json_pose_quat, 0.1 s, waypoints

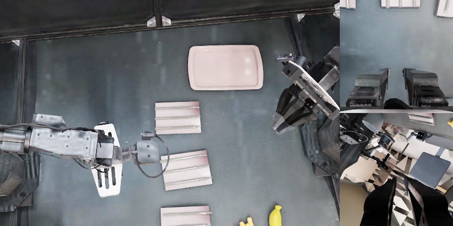R -13 -213 286, -54 72 -43, -46 -68 -57, 9. L -37 147 139, 0 -1 -100, -100 -6 0, 19. Camera -184 14 937, 32 -2 -95, -10 -100 -1
{"right": {"position": [-0.013, -0.213, 0.286], "rotation": [0.385, -0.840, 0.106, 0.369], "gripper": 0.009}, "left": {"position": [-0.037, 0.147, 0.139], "rotation": [0.003, 0.727, -0.687, 0.003], "gripper": 0.019}}

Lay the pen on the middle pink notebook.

{"right": {"position": [-0.014, -0.213, 0.287], "rotation": [0.380, -0.843, 0.109, 0.366]}, "left": {"position": [-0.040, 0.157, 0.138], "rotation": [0.002, 0.729, -0.684, 0.003], "gripper": 0.020}}
